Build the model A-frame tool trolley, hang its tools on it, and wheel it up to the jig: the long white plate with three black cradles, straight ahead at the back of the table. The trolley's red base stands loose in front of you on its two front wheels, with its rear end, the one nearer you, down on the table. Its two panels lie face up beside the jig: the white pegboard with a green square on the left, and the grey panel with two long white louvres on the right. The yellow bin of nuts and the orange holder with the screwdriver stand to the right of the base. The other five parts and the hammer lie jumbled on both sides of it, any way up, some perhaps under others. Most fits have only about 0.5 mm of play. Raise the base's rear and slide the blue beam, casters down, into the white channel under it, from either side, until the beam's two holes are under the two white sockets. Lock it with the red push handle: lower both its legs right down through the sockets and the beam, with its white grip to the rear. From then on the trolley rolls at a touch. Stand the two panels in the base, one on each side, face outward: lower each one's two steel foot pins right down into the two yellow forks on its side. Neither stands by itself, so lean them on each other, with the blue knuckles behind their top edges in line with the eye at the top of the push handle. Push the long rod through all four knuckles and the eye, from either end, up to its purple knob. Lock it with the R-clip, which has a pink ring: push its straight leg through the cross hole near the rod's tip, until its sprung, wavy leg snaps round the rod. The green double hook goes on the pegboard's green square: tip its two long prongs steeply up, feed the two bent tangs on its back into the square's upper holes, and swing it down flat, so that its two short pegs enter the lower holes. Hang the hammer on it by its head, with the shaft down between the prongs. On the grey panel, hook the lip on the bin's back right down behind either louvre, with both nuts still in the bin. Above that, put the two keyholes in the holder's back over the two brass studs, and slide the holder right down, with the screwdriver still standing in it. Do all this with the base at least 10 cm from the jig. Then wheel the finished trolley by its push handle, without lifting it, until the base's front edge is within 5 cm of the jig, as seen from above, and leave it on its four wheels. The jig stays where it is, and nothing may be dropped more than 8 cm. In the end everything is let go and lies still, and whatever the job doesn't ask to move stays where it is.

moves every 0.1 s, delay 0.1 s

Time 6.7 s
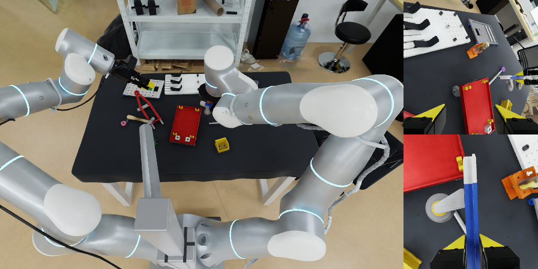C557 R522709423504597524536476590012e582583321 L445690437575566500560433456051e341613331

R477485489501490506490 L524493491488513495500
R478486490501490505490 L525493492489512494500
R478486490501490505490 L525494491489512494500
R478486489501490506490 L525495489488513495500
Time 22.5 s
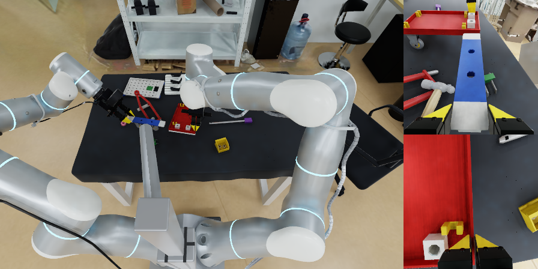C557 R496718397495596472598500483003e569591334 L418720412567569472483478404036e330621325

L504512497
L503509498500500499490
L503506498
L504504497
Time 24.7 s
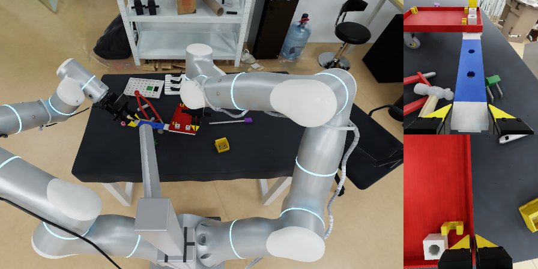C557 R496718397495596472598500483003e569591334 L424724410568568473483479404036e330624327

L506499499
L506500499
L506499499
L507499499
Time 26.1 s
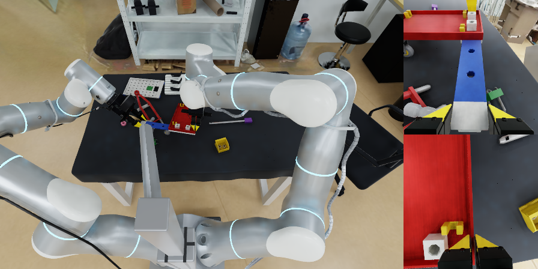C557 R496718397495596472598500483003e569591334 L433724408568568472482478404036e331625330

L525499495501501501490
L526498494
L526498493
L525499494500500501490
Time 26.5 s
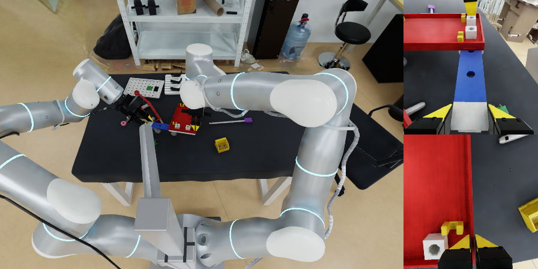C557 R496718397495596472598500483003e569591334 L442724407567569472481479404036e333626333

L526499494
L525499493500504500490
L524500493500504500490
L522500495500501501490
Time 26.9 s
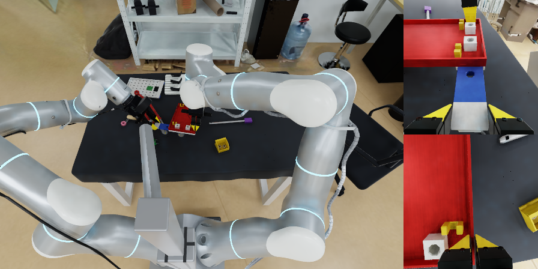C557 R496718397495596472598500483003e569591334 L451724405566570471481479404036e335627336

L520500495
L516500495
L509501496500499501490
L507501497
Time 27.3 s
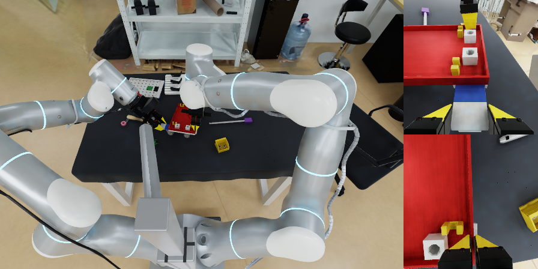C557 R496718397495596472598500483003e569591334 L458723404565571472481479404036e337628339

L506501497500501501490
L506501498
L506501498
L506501497499499501490
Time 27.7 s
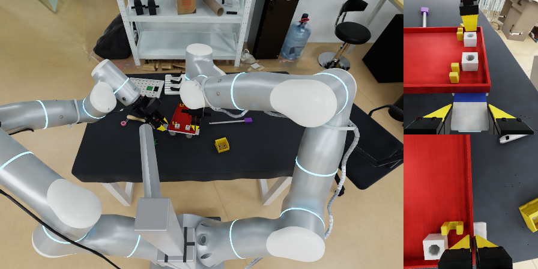C557 R496718397495596472598500483003e569591334 L460723404564571472481479404036e338627340

L506501497500497502490
L506501498500499501490
L503501497500504500490
L501501498499504500490
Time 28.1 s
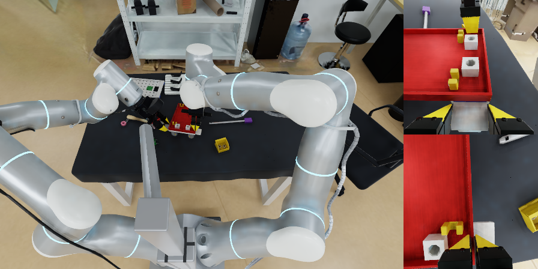C557 R496718397495596472598500483003e569591334 L462723403564572473483479404036e338627341

hold
hold
L500501498
L500501498
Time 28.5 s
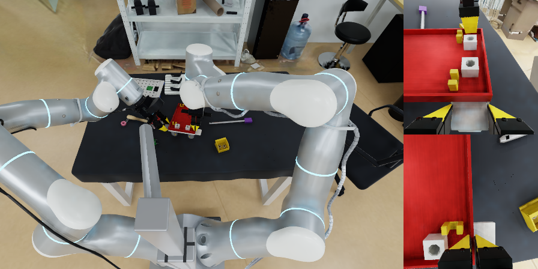C557 R496718397495596472598500483003e569591334 L462723403563572471481478404036e339627342

L500501498
L500501498
hold
L500501498500501500521
L500501499500500500521
L500501499500500500517
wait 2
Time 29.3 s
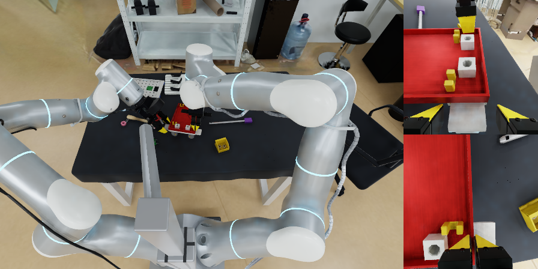C557 R496718397495596472598500483003e569591334 L462723402563572471480478404055e339627342

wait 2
L492492504
L485484507
L480478512
L479475515
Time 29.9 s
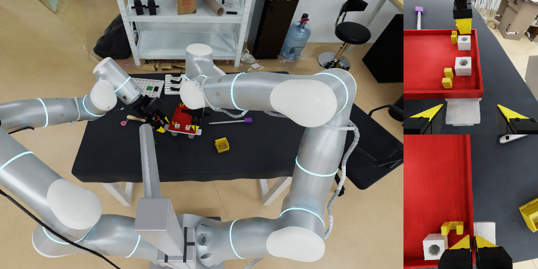C557 R496718397495596472598500483003e568591334 L459720402563572469479477405055e338626340

R499507496505500499499 L482474513
R499513494510500498499 L486476511
R501513487507498497499 L491481509
R503511487504498498498 L493483507
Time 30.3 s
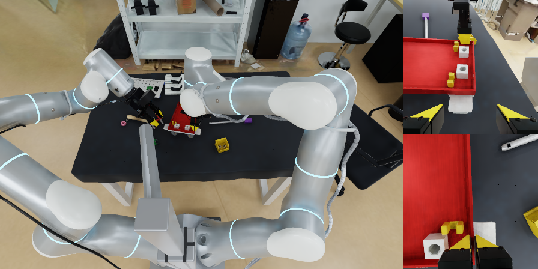C557 R495720397496598481598501482003e567589331 L453713406563572470480477405055e337621335

R502509493504500499499 L494484505
R503508494504500498499 L495486505
R502507494503499498499 L496488505
R502506495 L497489504
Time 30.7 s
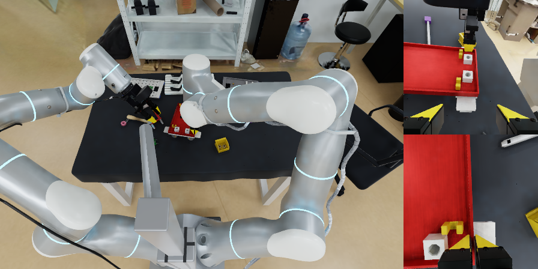C557 R495723395497599487598500482003e565587328 L451708407563572470480477405055e337619333

R502505496502500499499 L497490504
R501504497 L498492504
R501505495502499499499 L499495503
R501506496503500499499 L500496502
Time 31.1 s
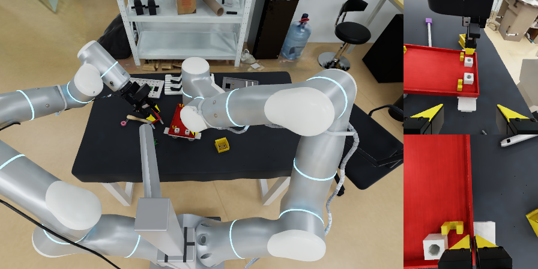C557 R495724395498599490598500483003e563587327 L451706407563572470480478405055e337618332

R501507495503500499499 L500496502
R501505495 L500497502
R502503496 L500497502
R501502498 L500497501
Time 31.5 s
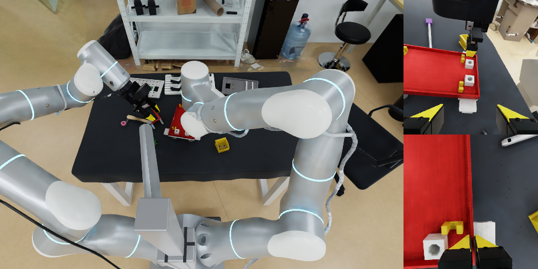C557 R495726394499600493598500483003e561586325 L451706408563572470480478404055e337618332

R501502498
R501502498
R501501499
hold
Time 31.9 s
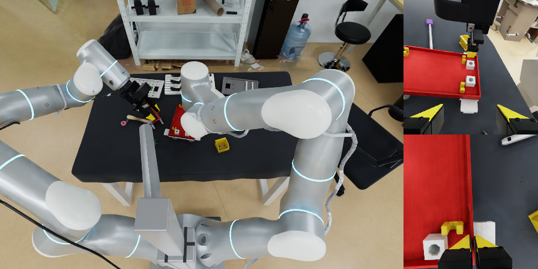C557 R495726394499600493598500483003e561586325 L451705408563572471480478404055e337618332

hold
hold
R501501500500500500516
R501501500500500500516
R500500500500500500510
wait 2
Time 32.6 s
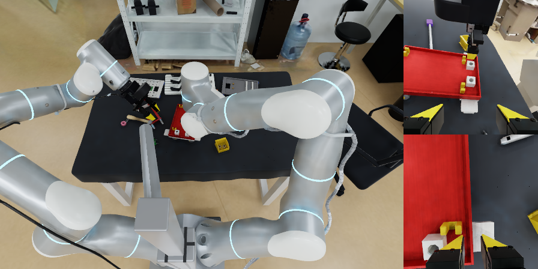C557 R496726394499600493598500483017e562586325 L451705408563572471480478404055e337618332

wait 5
R500488500 L488506508501502501483
R500475500 L476512515501504503483
R497467502 L470514522501503504490
R502467504502499501500 L469516523501503504500
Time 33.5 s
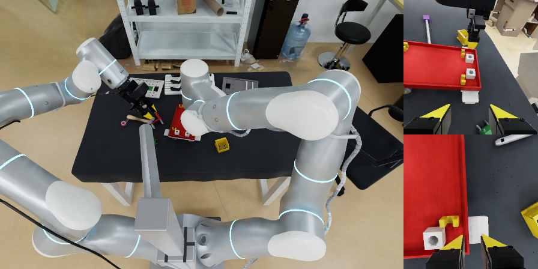C557 R496721393500600492599499483017e564585323 L445707410560574469476479405039e337619333

R509470504 L468516523502503504500
R512472504502499501500 L470516523502503504500
R522479506502497501500 L470515521501503504500
R531484506503496500500 L471515521501503504500
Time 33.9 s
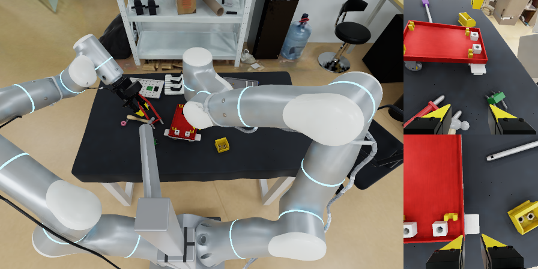C557 R499710395499600495599500486017e571582318 L434712418553578467471480406038e338622336

R537487506502497500500 L471515522502503505500
R524493502 L481510515501502503500
R524492503501499500500 L482510514501502502500
R530490504503496500500 L476514516501504503500
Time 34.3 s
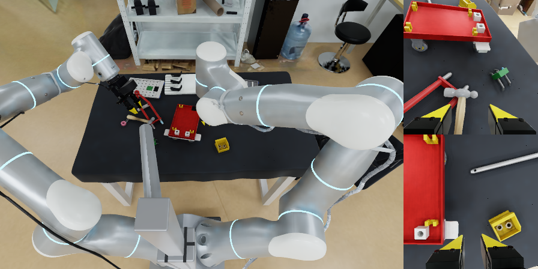C557 R510705397500600498600500490017e582580315 L424717424548581466467480408038e339624340

R536487505503496501500 L471516520501503504500
R524493502 L481511515501501503500
R524493502501499500500 L481510514501502503500
R530490504502496500500 L476513515501504504500
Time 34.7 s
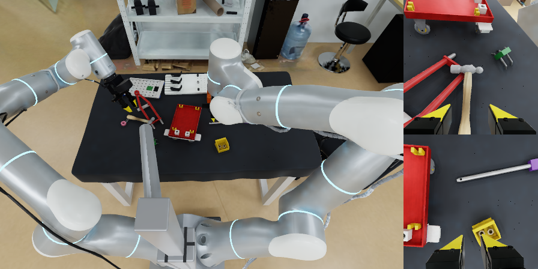C557 R521702399500600502600500495017e592580311 L416721430543583465464480409038e340627343

R535487506503496501500 L472515520502503504500
R524492503 L481511514501501503500
R523493501501499501500 L493505506
R529490503502496500500 L499503501
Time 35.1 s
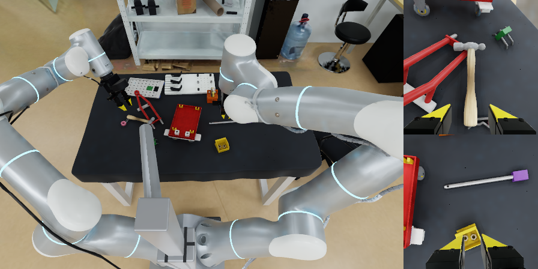C557 R532697401499600505600501500017e603581307 L408724435538586465461481410038e342629346

R535488505502497501500 L500502500
R523493503 L499503500
R522493503501498501500 L499503500
R529490504503496500500 L500502499
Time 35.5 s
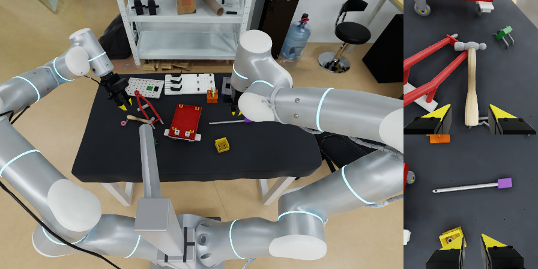C557 R543694403499600508600500504017e614584304 L408724435538586465461480410038e342630346

R534488505503497501500 L500501499
R522493502
R521493502501498501500
R528490504502496500500
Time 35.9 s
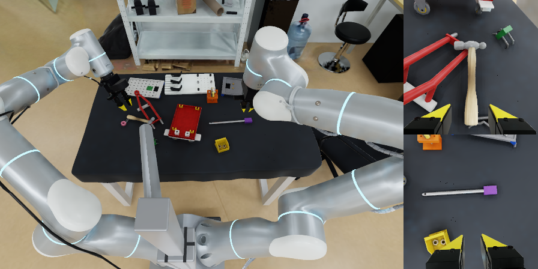C557 R553690405499599511600500509017e626589300 L408725435537586465461480410038e342630346

R531488505502496502500
R522493503501498502500
R518494503501499501500
R518494503502498500500
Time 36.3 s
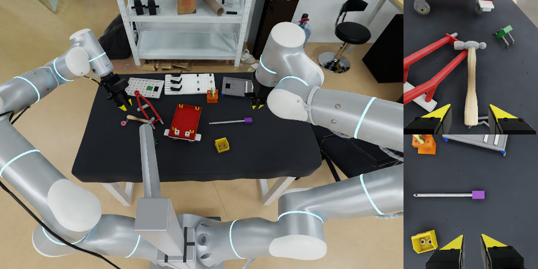C557 R563686406498599514599500514017e636595297 L408725435537586465461480410038e342630346

R516494503
R513496501501499501500
R511497501
R509497501501499501500
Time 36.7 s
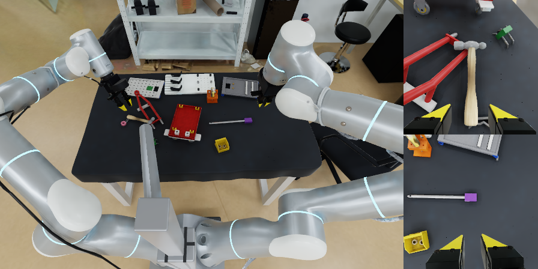C557 R569684407498599516599499516017e641599295 L408725435537586465461480410038e342630346

R507498501
R506498501
R505498501500499500500
R506497501
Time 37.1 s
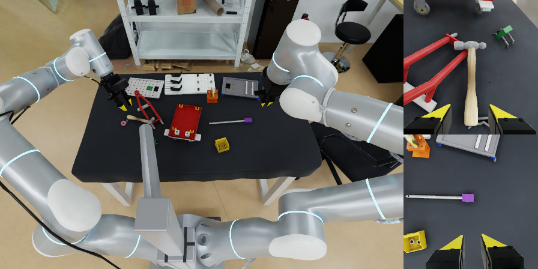C557 R572683407497599516598500517017e644601294 L408725435537586465461480410038e342630346

R506497501
R504498501
R502499501
hold
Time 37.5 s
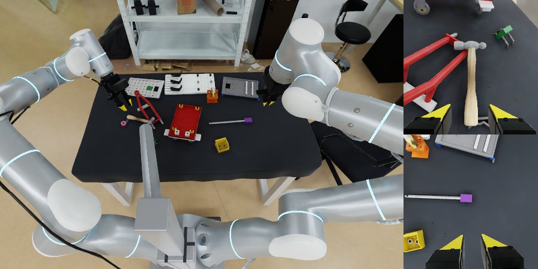C557 R573682408497599517598500518017e645602293 L408725435537586465461480410038e342630346

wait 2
L505513495499500499500
L511526489499500498500
L510525487
L508523486497501499500
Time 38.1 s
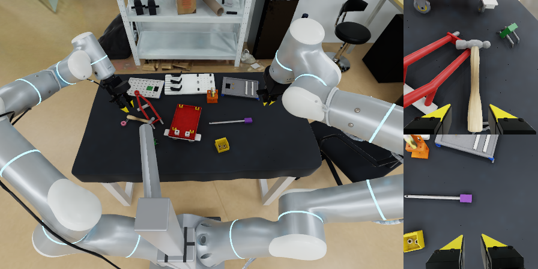C557 R573682408497599517598500518017e645602293 L410729434539586465461481410038e342631346

L508520490
L509519491
L508518489
L506514492
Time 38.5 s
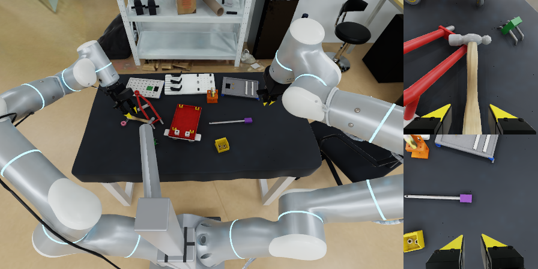C557 R573682408497599517598500518017e645602293 L413736430539585464461480410038e341633347

L504511494
L502506496
L501504498
L500502499499500499462
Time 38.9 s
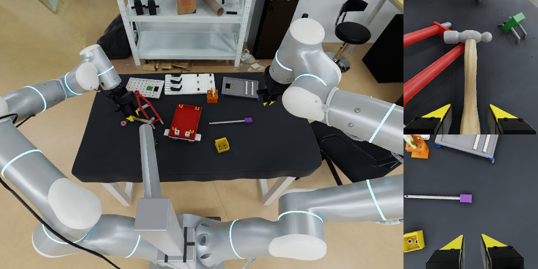C557 R573682408497599517598500518017e645602293 L414739429539585464460480410038e341634347

L500502499499500499462
L500502500500500500477
L500501500500500500485
L500501500500500500485
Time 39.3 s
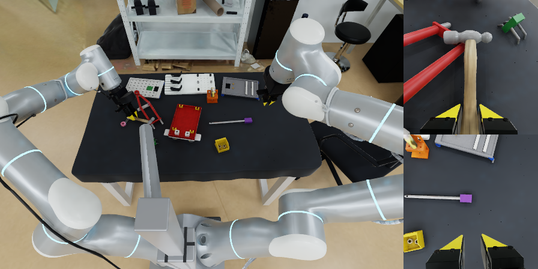C557 R573682408497599517598500518017e645602293 L414739428539584463460480410017e341634347

L500501500500500500485
L500486500
L500471500
L500459502
L502454505
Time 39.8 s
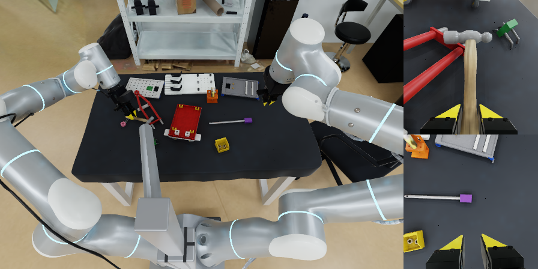C557 R573682408497599517598500518017e645602293 L414735427539584462460478411017e341632346

L502469504
L501485504
L500495501
L500498501
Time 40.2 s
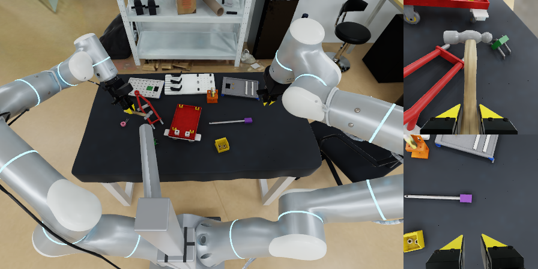C557 R573682408497599517598500518017e645602293 L414725428539585463460480411017e341627344

L500498501
L500498501
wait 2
L491503489504500501490
L482508478507500502490
L475512467507501502490
L483510474504500502490
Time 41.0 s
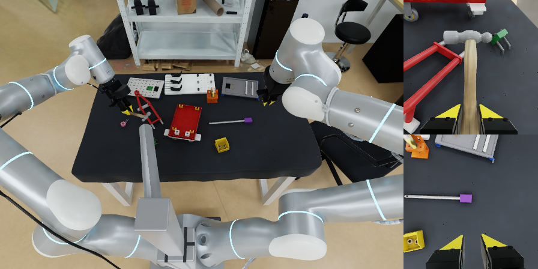C557 R573682408497599517598500518017e645602293 L411726426538588470460487409017e338624338

L483511473503500502490
L481512473507501502490
L476514468507500502490
L483511473503500502490
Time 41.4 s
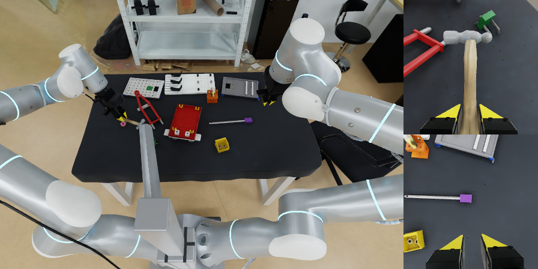C557 R573682408497599517598500518017e645602293 L404729418536591479460495408017e334618327

L487512477502500502490
L490512483503500501490
L489514481502500501490
L491512485
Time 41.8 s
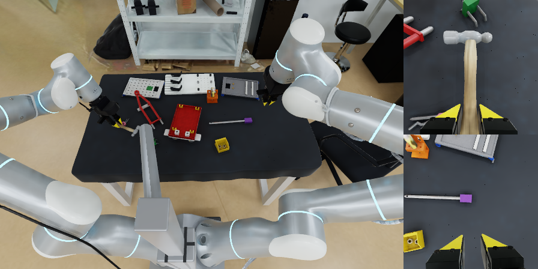C557 R573682408497599517598500518017e645602293 L398733411534593484460499408017e332614320

L496512490
L499511496
L500512497
L501511497
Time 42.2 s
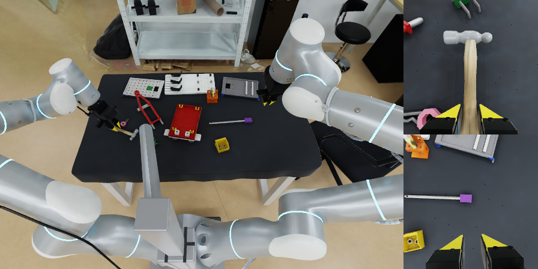C557 R573682408497599517598500518017e645602293 L396736409534593485461500408017e332614318

L500510497
L500508497
L500508498
L500509498
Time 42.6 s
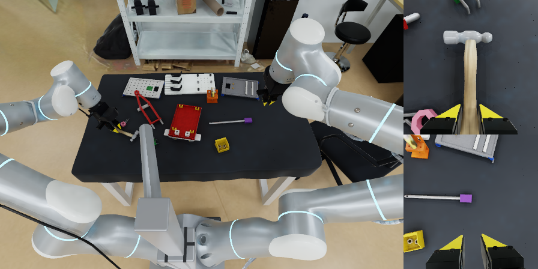C557 R573682408497599517598500518017e645602293 L396739409534593485461499408017e331615319

L501508498
L500506498
L500504498
L500503499
